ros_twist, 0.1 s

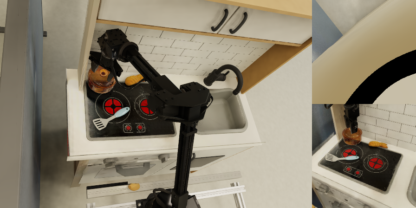R 398 120 133, 0 -1 -100, -56 -83 1, 44. Camera -3 249 765, 40 -37 -84, -15 -93 34

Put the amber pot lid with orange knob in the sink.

twist: {linear: {x: 0.003, y: -0.001, z: -0.004}, angular: {x: -0.03, y: 0.02, z: 0.07}}
gripper: {position: 0.000}
